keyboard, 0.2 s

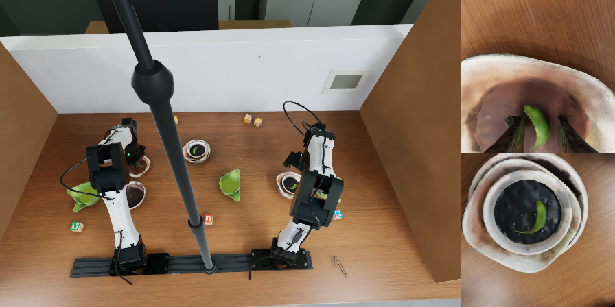R 287 851 466, 0 100 0, 80 0 -61, 100. L -411 975 594, -16 99 5, 30 0 95, 23. Camera 995, 2 83 56, 100 -2 0

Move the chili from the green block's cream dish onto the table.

L> f1
